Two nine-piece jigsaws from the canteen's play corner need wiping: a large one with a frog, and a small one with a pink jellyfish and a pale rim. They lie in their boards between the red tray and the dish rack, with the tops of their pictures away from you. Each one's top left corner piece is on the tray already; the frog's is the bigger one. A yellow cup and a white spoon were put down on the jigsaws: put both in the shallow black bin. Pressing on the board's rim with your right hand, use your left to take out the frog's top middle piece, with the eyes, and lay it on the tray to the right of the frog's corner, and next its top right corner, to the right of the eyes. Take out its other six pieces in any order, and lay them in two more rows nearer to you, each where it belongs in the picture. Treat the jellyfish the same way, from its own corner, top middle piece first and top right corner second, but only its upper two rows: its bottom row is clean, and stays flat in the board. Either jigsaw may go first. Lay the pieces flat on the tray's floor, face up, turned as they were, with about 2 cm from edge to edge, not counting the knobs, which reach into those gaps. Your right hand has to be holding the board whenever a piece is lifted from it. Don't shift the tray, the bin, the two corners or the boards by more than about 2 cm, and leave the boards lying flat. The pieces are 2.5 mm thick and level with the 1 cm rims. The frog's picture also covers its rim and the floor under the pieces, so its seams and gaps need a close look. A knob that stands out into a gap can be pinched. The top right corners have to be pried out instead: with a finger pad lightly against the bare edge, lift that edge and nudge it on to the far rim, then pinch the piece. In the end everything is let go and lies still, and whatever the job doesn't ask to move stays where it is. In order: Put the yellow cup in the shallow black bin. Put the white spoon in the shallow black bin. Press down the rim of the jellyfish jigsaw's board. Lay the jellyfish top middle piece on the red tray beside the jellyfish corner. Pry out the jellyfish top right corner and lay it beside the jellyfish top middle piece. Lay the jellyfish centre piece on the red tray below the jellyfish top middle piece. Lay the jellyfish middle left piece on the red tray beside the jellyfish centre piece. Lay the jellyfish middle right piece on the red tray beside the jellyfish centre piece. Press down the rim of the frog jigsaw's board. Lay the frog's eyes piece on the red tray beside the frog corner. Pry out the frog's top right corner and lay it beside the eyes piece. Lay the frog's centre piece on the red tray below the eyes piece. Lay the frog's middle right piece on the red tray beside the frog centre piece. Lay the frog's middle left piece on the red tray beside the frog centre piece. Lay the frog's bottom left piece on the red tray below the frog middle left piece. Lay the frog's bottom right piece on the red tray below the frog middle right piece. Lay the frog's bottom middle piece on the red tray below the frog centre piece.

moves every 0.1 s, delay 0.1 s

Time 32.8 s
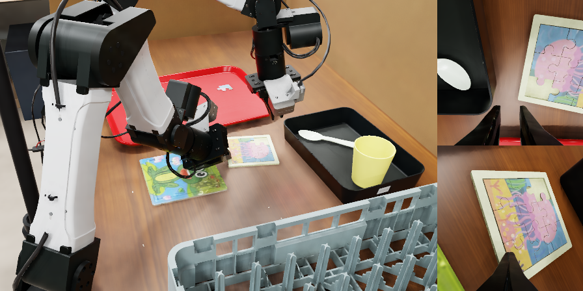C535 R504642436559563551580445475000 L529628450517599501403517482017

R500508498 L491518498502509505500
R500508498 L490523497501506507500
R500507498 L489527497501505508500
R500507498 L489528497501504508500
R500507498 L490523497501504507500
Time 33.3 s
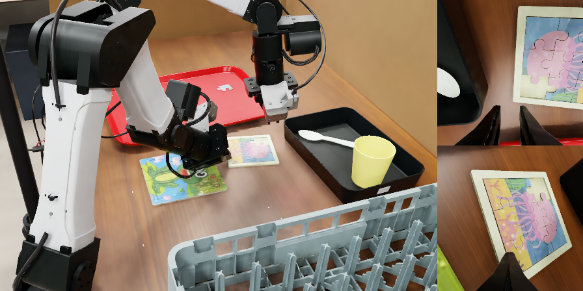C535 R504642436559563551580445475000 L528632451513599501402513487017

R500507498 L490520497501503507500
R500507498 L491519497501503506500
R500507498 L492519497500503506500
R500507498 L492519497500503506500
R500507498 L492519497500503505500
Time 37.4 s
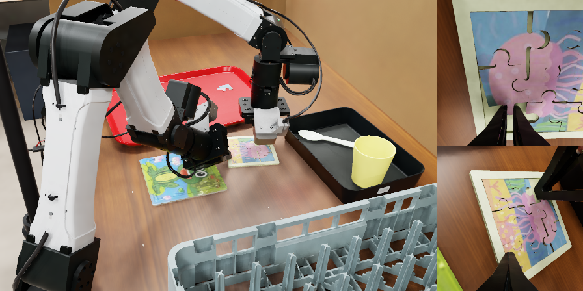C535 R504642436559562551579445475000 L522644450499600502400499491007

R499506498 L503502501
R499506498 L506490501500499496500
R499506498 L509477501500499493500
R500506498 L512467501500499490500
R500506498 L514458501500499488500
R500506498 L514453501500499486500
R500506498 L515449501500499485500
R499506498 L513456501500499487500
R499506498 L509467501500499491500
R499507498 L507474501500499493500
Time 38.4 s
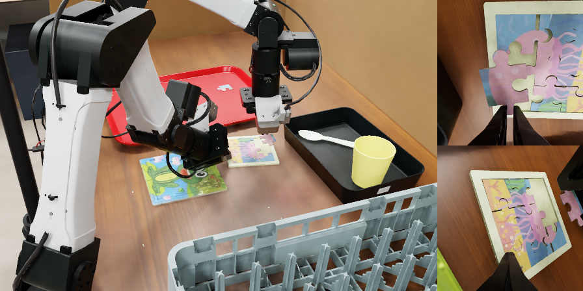C535 R504642436559562551579445475000 L524637450506600502401506491007

R499506498 L507475501500499493500
R499506498 L507475501500499493500
R500506498 L507475501500499493500
R500506498 L507476501500499493500
R500506498 L506481501500499494500
R499506498 L504490501500500497500
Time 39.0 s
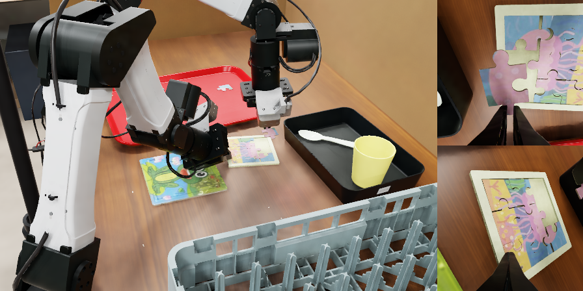C535 R504642436559562551579445475000 L525631450511599502401511491007

R499506498 L502498501
R499506498
R500506498
R500506498
R499506498
R499506498
R499506498
R500506498
R500506498
R500506498 L497498512500498501500
R499506498 L493496524501497501500
R499506498 L489494536501496501500
R499506498 L485493543501497501500
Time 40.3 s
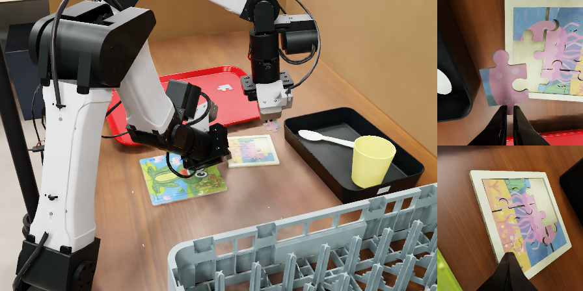C535 R504642436559562551579445475000 L526630454513599502401513489007

R499506498 L481493542501498502500
R499506498 L478497540
R500506498 L477500539500500503500
R500506498 L477502537500500504500
R500506498 L478501537500500503500
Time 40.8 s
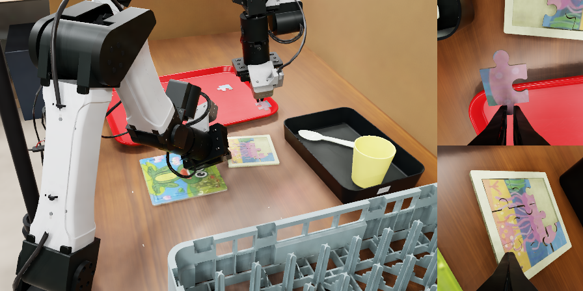C535 R504642436559562551579445475000 L522628472513599504402513483007

R499506498 L478501537500500503500
R499506498 L478501536499500503500
R499506498 L478501536499500503500
R499506498 L479501536499500503500
R499506498 L480501534
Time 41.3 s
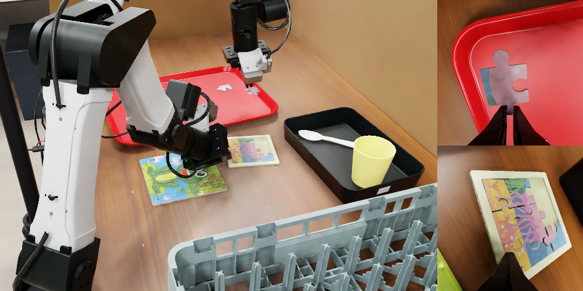C535 R504642436559562551579445475000 L516628491511599506403512478007

R500506498 L482505535499500502500
R500506498 L484509535499500502500
R500506498 L485513536499500502500
R499506498 L486520532498499503500
R499506498 L488526526498499504500
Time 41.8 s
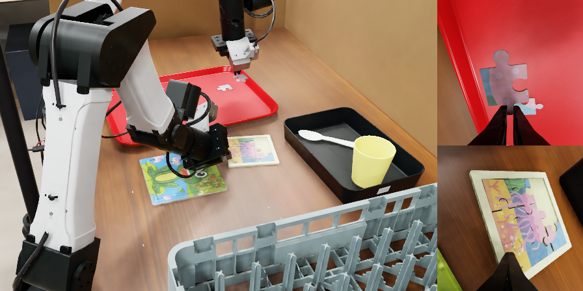C535 R504642436559562551579445475000 L509628507511599508404512475007

R499506498 L492524515498500504500
R499506498 L494525505497501505500
R499506498 L495524499497501505500
R500506498 L495526498496501506500
R500506498 L494525498496501506500
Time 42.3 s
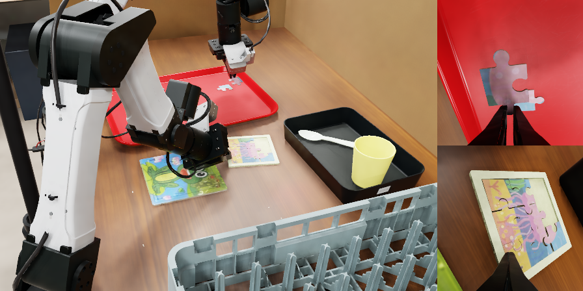C535 R504642436559562551579445475000 L508634511508599507404509474007

R499506498 L494523498496501505500
R499506498 L494521497496501505500
R499506498 L494520497496501505500
R500506498 L493520497496500505500
R500506498 L493519497497500505500
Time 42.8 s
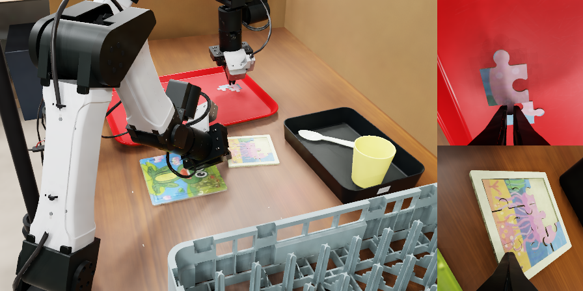C535 R504642436559562551579445475000 L507639511504600505404505474007

R500506498 L494517497497500504500
R499506498 L494515497497500504500
R499506498 L494515497497500504500
R499507498 L494514498497500503500
R499506498 L494513498497500503500
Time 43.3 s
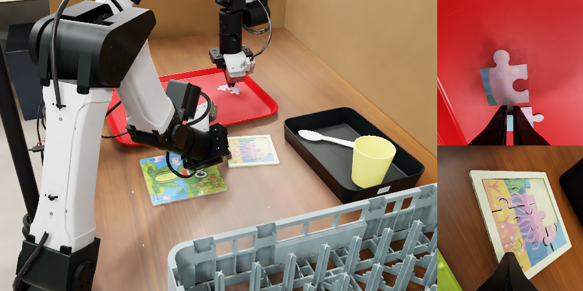C535 R504642436559562551579445475000 L507640511503600504403504474007

R499507498 L494513497497500503500
R499506498 L495511497498500503500
R500506498 L496508497
R500506498 L497504498
R499506498 L497503498
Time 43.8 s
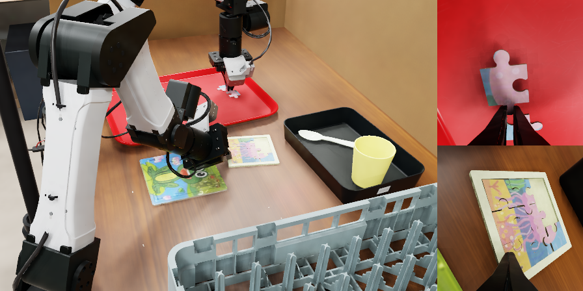C535 R504642436559562551579445475000 L506642510501600503403502474007

R499506498 L497502498
R499506498 L497502498
R499506498 L498502498
R500506498 L498501499
R500506498
R500506498
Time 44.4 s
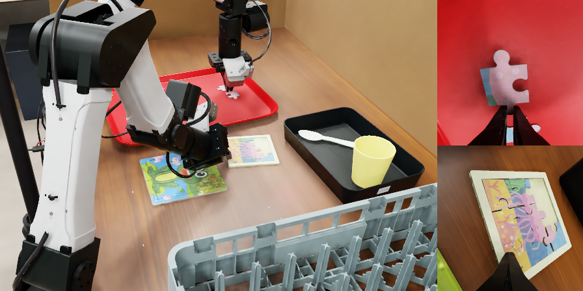C535 R504642436559562551579444475000 L505643510501600502403501474007

R499506498
R499506498
R499506498 L500500500499506500500
R499506498 L500500500500511500500
R499506498 L501502500499510500500
R499506498 L501504499499507500500
R500506498 L501505499499504500500
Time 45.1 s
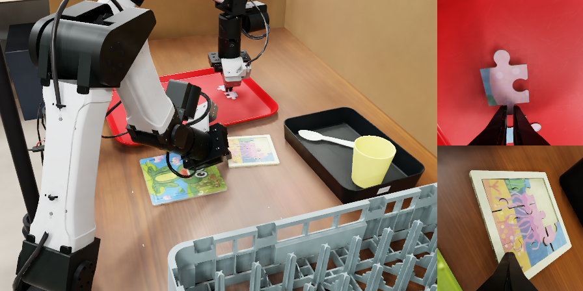C535 R504642436560562551579444475000 L505643510500600502402501481007

R499506498 L501504499
R499506498 L500503499499501501511
R499506498 L500503498499500501511
R500506498 L501503499499500500507
R500506498 L501503499
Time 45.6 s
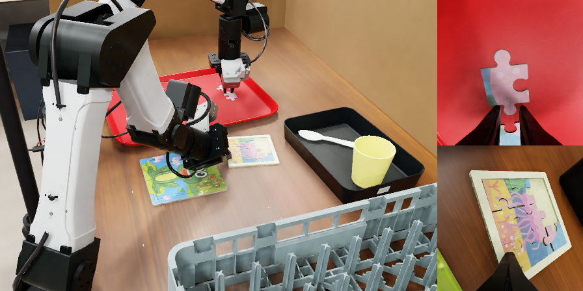C535 R504642436560562551579444475000 L505644510500600502401500484017

R499506498 L501503499
R499506498 L500503499
R499506498 L503490501501500497500
R499506498 L506477503503500494500
R499506498 L508468504504500493500
R500506498 L509458504505500491500
R500506498 L511453506507500489500
R499506498 L511450506507500488500
R499506498 L511459496505492490535
R499506498 L510469485503484493535
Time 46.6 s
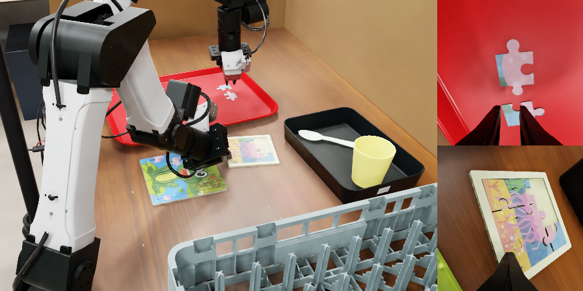C535 R504642436560562551579444475000 L507636511506600505402507483036

R499506498 L511476471501478495515
R499506498 L514478459500475496500
R500506498 L512477468501480495500
R500506498 L512476470502477495500
R499506498 L512476468502475495500
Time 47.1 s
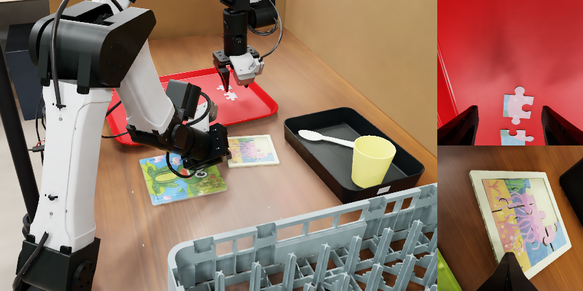C535 R504642436560562551579444475000 L510636499505600504408506462051

R499506498 L510476475502479495500
R499506498 L510476470502478495500
R499506498 L510477468502476495500
R499506498 L508477474502480495500
R500506498 L510477470502479496500
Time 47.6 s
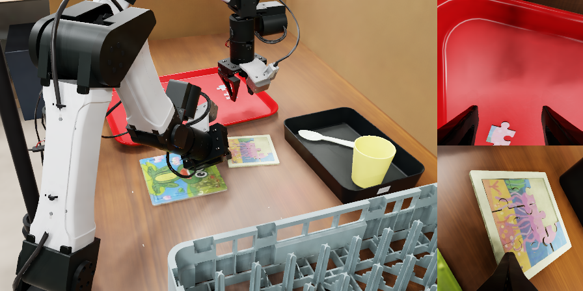C535 R504642436560562551579444475000 L514636485504600503419505441051

R500506498 L510477468502476496500
R499506498 L510477475502480495500
R499506498 L513477472502478494500
R499506498 L514477469502476494500
R499506498 L513476475502479494500
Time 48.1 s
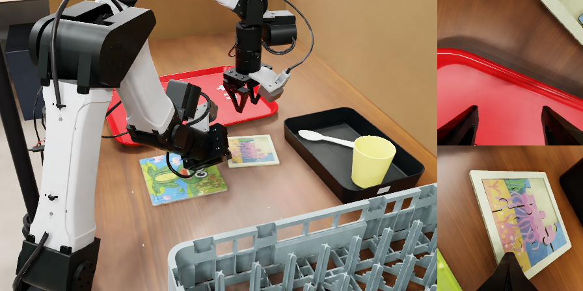C535 R504642436560562551579444475000 L516636473501600502435502424051

R499506498 L515476471502478494500
R499506498 L517476469501476494500
R500506498 L517478475502480494500
R500506498 L517482471501478494500
R499506498 L516485467500476495500
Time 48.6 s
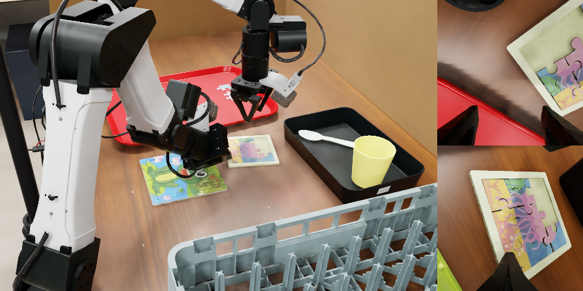C535 R504642436560562551579444475000 L519633461502600502451503413051

R499506498 L514487473501480496500
R499507498 L514489469500479497500
R499506498 L515490466500476496500
R499507498 L514490473500480496500
R499506498 L513495471500480496500
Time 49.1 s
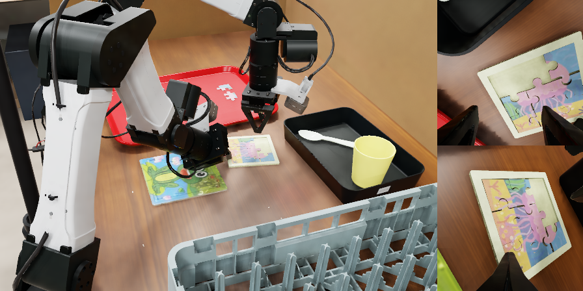C535 R504642436560562551579444475000 L523633449501600501472502404051

R499506498 L514499474499480496500
R500506498 L513501473499481496500
R499506498 L512498478499485496500
R499506498 L514495481499484495500
R499506498 L515494484499483494500
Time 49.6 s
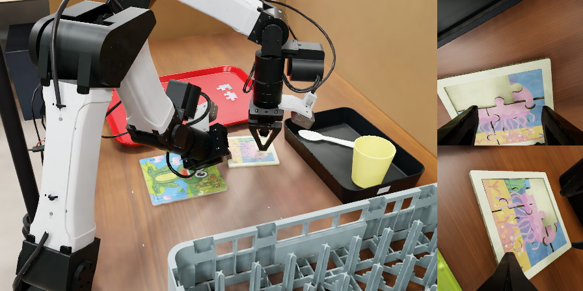C535 R504642436560562551579444475000 L524638440498600501491501400051

R499506498 L514495484499483494500
R499506498 L512494486499486495500
R499506498 L510495490500490496500
R499506498 L509495493500494496500
R499506498 L509496495501496497500
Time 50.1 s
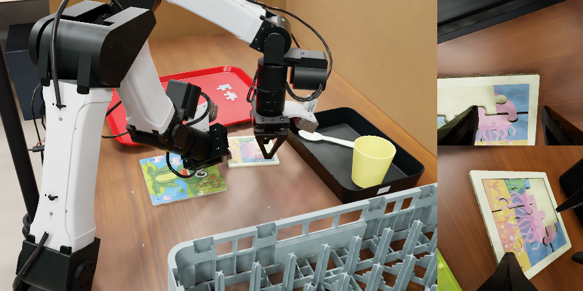C535 R504642436560562551579444475000 L525640436498600500506500400051

R499506498 L508497495501497497500
R500506498 L507497495501498497500
R500506498 L507493495501499497500
R499506498 L508491495501499496500
R499506498 L508491495501499496500
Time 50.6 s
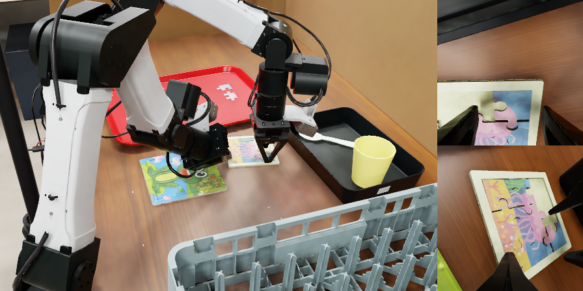C535 R504642436560562551579444475000 L525643436497600500508500400051

R499506498 L508490495501499496500
R499506498 L508489495501499496500
R499506498 L508490496501499496500
R499506498 L505493499501499497500
R499506498 L503495501
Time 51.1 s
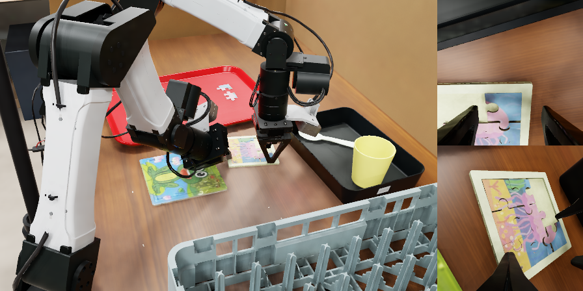C535 R504642436560562551579444475000 L526641434499600500509500400051

R499506498 L502495501
R500506498 L502495501
R499506498 L502495501
R499506498 L502495501
R499506498 L502495501
R499506498 L502496500
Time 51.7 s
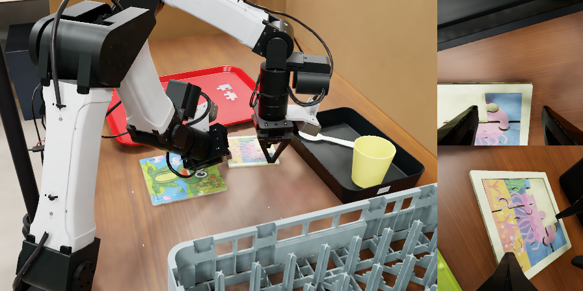C535 R504642436560562551579444475000 L526641435499600500510500400051

R499506498 L502496500
R500506498 L502496500
R499506498 L501496500
R499506498 L501496500
R499506498 L501496500
R499506498 L501497500
R499506498
R500506498
